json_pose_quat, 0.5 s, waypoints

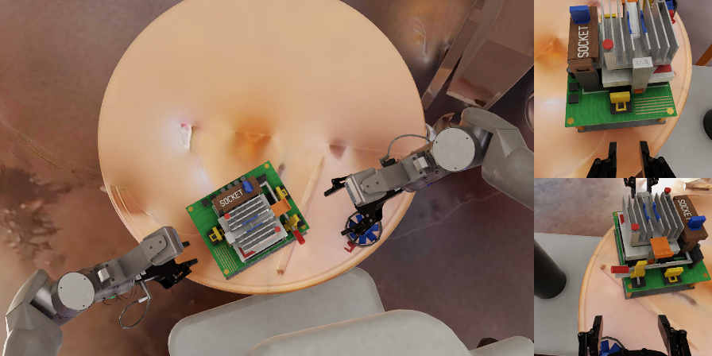R 285 -156 115, -5 70 -71, 100 8 0, 66. L 298 123 77, 11 -70 -71, -99 -15 0, 26. Camera 113 32 1304, 22 -7 -97, -30 -95 0
{"right": {"position": [0.285, -0.156, 0.115], "rotation": [0.279, -0.626, -0.680, -0.260], "gripper": 0.066}, "left": {"position": [0.298, 0.123, 0.077], "rotation": [0.248, 0.701, -0.602, 0.290], "gripper": 0.026}}

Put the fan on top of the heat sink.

{"right": {"position": [0.264, -0.232, 0.049], "rotation": [0.311, -0.531, -0.757, -0.221], "gripper": 0.070}}
